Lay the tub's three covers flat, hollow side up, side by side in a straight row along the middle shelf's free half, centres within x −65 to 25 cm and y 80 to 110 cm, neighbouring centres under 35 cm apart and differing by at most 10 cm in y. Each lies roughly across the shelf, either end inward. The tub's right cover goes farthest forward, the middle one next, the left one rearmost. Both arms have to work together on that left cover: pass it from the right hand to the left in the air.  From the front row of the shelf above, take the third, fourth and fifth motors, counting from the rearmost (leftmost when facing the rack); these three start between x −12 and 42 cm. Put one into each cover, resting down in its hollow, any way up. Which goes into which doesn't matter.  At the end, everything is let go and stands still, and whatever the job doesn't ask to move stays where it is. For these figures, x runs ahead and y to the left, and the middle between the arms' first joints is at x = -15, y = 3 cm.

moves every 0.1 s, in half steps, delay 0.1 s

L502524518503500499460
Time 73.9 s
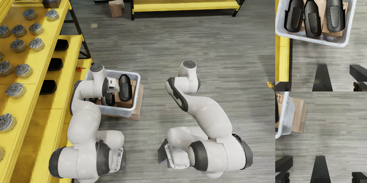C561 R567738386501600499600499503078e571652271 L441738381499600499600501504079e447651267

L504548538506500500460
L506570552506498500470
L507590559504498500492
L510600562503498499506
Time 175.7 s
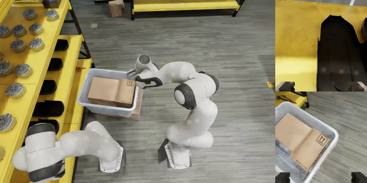C561 R496756437484594530588500547076e564653341 L329785284447584506499492600073e407657279

L566430578496498499505
L548446560
L536450561
L529452569498498499500
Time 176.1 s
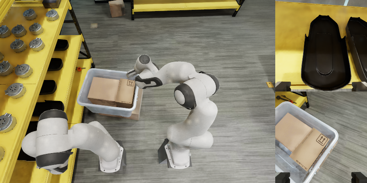C561 R496756437484594530588500547076e564653341 L336778294448585505500494600076e417650290

L527450584498498499500
L522456571
L523452572497500501500
L525450574496500500500
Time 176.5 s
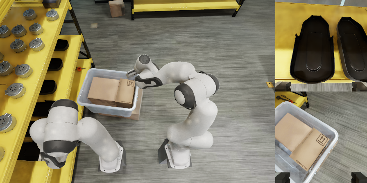C561 R496756437484594530588500547076e564653341 L339773304450586505501495600076e426647299

L526446581
L522450564
L523448567499498502500
L523446572499498502500
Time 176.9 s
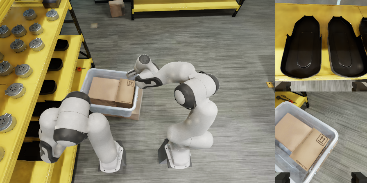C561 R496756437484594530588500547076e564653341 L342768315452587503501497600076e436645306

L525444583500498500500
L521452573
L520448575
L518446576503500503500
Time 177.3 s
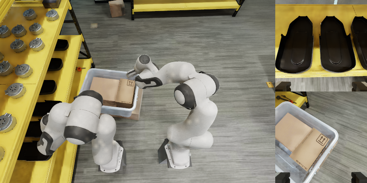C561 R496756437484594530588500547076e564653341 L345762325453588501502499600076e447645307

L519444583504500501500
L515452570
L519438589504500501500
L520424607504502501500
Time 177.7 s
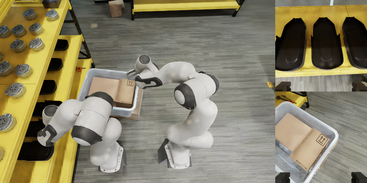C561 R496756437484594530588500547076e564653341 L349756335454589501503501600076e456645305

L526406626504506500500
L527394639504508500500
L529386638504512500500
L529382634504514501500
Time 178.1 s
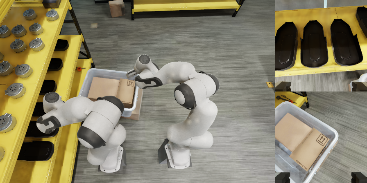C561 R496756437484594530588500547076e564653341 L352744352456590501508503600076e464646302

L527380629506516500500
L524380625506518500500e501500470
L514380624506518500500
L506380623507516498500
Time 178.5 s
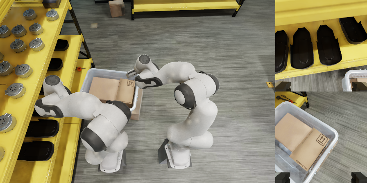C561 R496756437484594530588500547076e564653341 L356726370455589505517503599076e467647298

L488382624508510497500
L474388627507506494500
L453400636506498491500
L435412644506492490500
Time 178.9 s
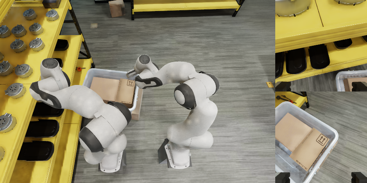C561 R496756437484594530588500547076e564653341 L357707384454588507520503598076e464647299

L438448615506490490500
L417454612506484491500
L404452608503478493500
L407452599502476494500
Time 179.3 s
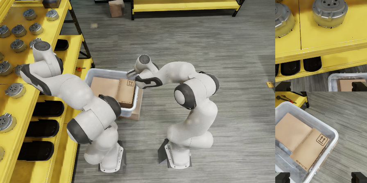C561 R496756437484594530588500547076e564653341 L350697397457590504515502599076e452645306

L417458590504480495500
L430472575506484496500
L442482559505486498500
L453488548505488498500
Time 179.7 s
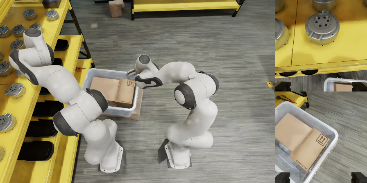C561 R496756437484594530588500547076e564653341 L342691406459591501507502600076e440645312

L460490542504490500500
L466492538504492500500
L468494537504492501500
L468496537502492501500
